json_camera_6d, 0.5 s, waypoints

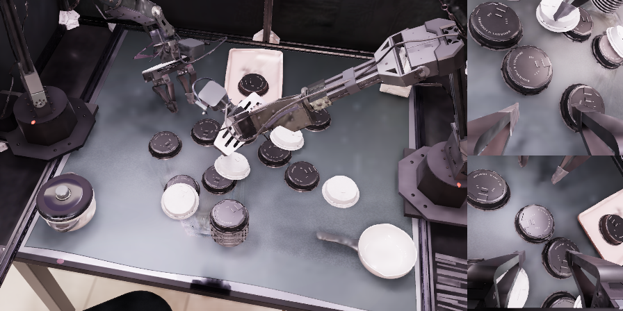R -11 -62 1194, -32 2 95, 58 -78 22, 54. L -124 -126 1244, 31 91 27, -57 40 -72, 53. Camera 982, 0 -60 -80
{"right": {"position": [-0.011, -0.062, 1.194], "rotation": [-0.746, -0.623, -0.236, 0.584, -0.782, 0.217], "gripper": 0.054}, "left": {"position": [-0.124, -0.126, 1.244], "rotation": [0.762, -0.066, -0.644, -0.570, 0.403, -0.716], "gripper": 0.053}}

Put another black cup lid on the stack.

{"right": {"position": [-0.055, -0.049, 1.221], "rotation": [-0.746, -0.622, -0.237, 0.583, -0.783, 0.219], "gripper": 0.054}, "left": {"position": [-0.081, -0.104, 1.260], "rotation": [0.763, -0.065, -0.643, -0.570, 0.402, -0.716], "gripper": 0.054}}
